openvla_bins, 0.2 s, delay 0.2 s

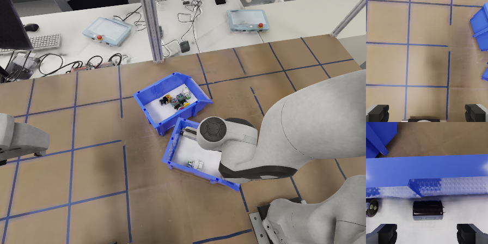R 103 84 730, 8 23 97, 93 32 -15, 60. L -395 84 413, 2 41 91, 97 -23 9, 78. Camera 799, 0 -41 -91

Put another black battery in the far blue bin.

129 127 131 128 128 128 196 128 128 128 128 128 128 255
